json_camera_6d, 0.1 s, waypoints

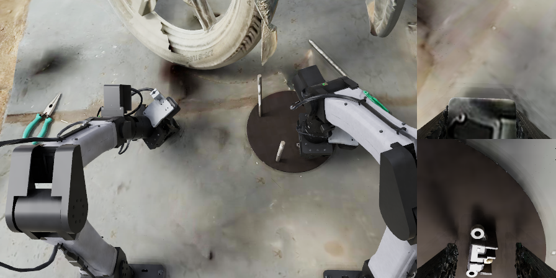R 250 21 866, 9 41 91, -2 91 -41, 47. L -103 -36 934, 60 -7 80, 58 72 -37, 44. Camera 854, -8 -39 -92
{"right": {"position": [0.250, 0.021, 0.866], "rotation": [0.996, -0.021, -0.092, -0.018, 0.912, -0.409], "gripper": 0.047}, "left": {"position": [-0.103, -0.036, 0.934], "rotation": [0.547, -0.690, -0.473, 0.585, 0.720, -0.373], "gripper": 0.044}}

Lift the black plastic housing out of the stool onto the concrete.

{"right": {"position": [0.249, 0.021, 0.874], "rotation": [0.996, -0.026, -0.084, -0.009, 0.920, -0.392], "gripper": 0.046}, "left": {"position": [-0.102, -0.036, 0.934], "rotation": [0.547, -0.690, -0.474, 0.585, 0.720, -0.373], "gripper": 0.000}}
